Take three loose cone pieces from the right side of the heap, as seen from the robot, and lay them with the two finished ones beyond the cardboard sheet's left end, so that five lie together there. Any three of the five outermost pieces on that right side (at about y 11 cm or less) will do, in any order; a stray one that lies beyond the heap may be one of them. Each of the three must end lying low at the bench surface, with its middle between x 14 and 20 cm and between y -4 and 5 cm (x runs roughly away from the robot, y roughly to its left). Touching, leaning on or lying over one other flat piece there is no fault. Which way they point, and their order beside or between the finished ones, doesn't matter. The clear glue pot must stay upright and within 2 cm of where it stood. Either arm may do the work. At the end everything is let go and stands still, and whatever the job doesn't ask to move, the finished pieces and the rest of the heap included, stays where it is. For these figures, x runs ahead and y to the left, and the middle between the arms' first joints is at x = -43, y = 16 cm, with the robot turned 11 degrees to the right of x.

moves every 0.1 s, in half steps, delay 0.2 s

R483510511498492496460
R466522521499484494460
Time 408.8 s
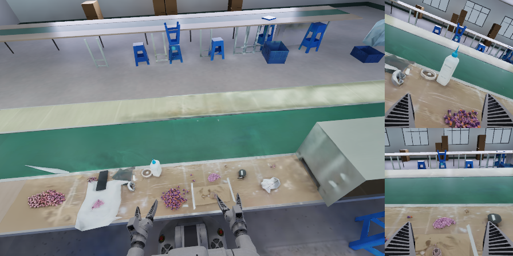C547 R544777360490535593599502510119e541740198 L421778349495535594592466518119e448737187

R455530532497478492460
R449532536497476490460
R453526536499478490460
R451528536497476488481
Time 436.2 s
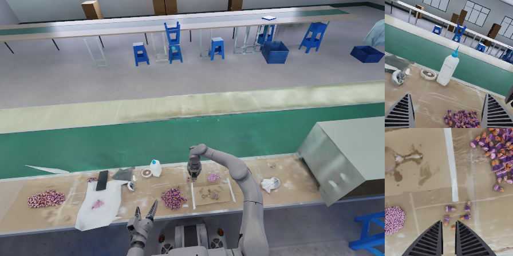C547 R493808410497599513400497502022e555701348 L421778349495535594592466518119e448737187

R514496501
R514496501
R510496501
R504496500
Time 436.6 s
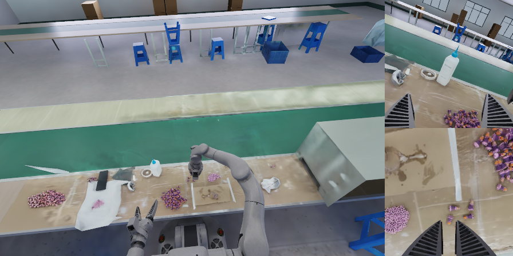C547 R495808410497599513400497503022e557701348 L421778349495535594592466518119e448737187

hold
hold
hold
hold
hold
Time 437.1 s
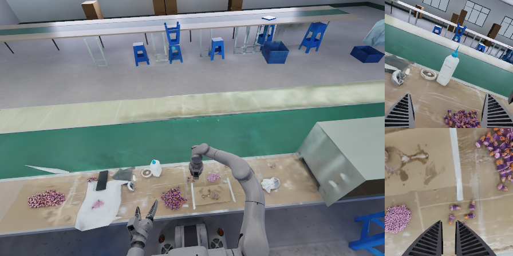C547 R495807410497599513400497502022e558700348 L421778349495535594592466518119e448737187

hold
hold
hold
hold
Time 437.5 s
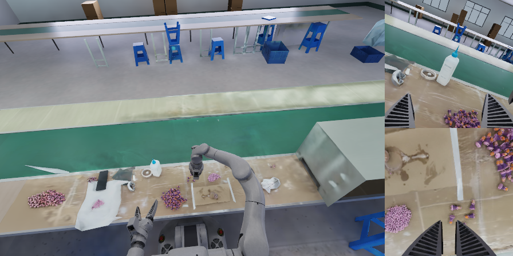C547 R496807410497599513400497502022e558700348 L421778349495535594592466518119e448737187

hold
hold
hold
hold
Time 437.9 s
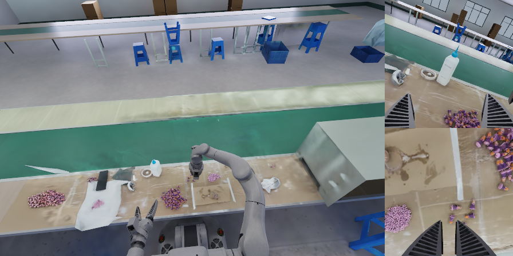C547 R496807410497599513400497502022e558700348 L421778349495535594592466518119e448737187

hold
hold
hold
hold
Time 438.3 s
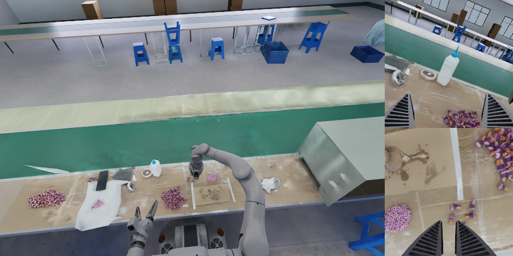C547 R496807410497599513400497502022e558700348 L421778349495535594592466518119e448737187

hold
hold
hold
hold
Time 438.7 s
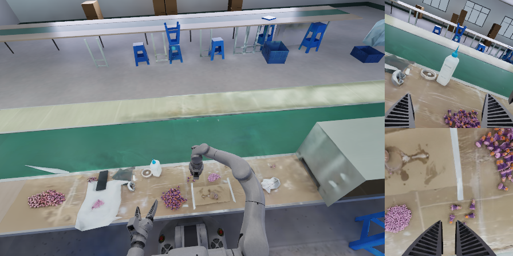C547 R496807410497599513400497502022e558700348 L421778349495535594592466518119e448737187

done
